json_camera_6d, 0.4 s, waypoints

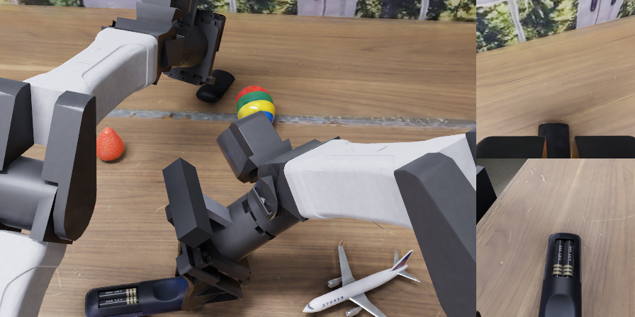R -59 156 789, -77 54 33, -24 -73 64, 39. L -47 -126 999, 35 -15 93, 91 30 -29, 0. Camera 704, 0 -67 -74
{"right": {"position": [-0.059, 0.156, 0.789], "rotation": [-0.591, -0.418, -0.690, -0.236, -0.728, 0.644], "gripper": 0.039}, "left": {"position": [-0.047, -0.126, 0.999], "rotation": [0.234, -0.942, -0.241, 0.908, 0.301, -0.293], "gripper": 0.000}}

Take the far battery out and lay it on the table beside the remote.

{"right": {"position": [-0.059, 0.156, 0.789], "rotation": [-0.591, -0.419, -0.689, -0.236, -0.727, 0.644], "gripper": 0.000}, "left": {"position": [-0.049, -0.138, 0.985], "rotation": [0.238, -0.936, -0.261, 0.904, 0.311, -0.294], "gripper": 0.001}}
